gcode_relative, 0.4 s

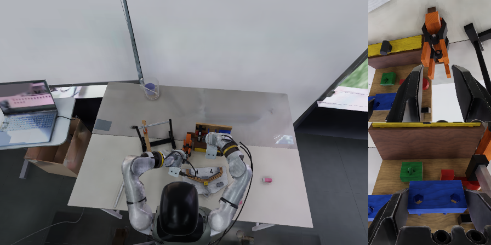R 403 -134 162, 50 -2 -87, 8 100 3, 56. L 312 5 150, 48 -16 -86, 33 94 1, 28. Camera -90 -17 1136, 51 2 -86, 4 -100 0

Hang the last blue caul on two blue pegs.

T1 G91 G1 X4.9 Y-0.5 Z0.8 A-0.1 B-0.1 C-0.2 S14.5
T2 G91 G1 X0.0 Y0.0 Z0.0 A0.0 B0.0 C0.0 S28.1
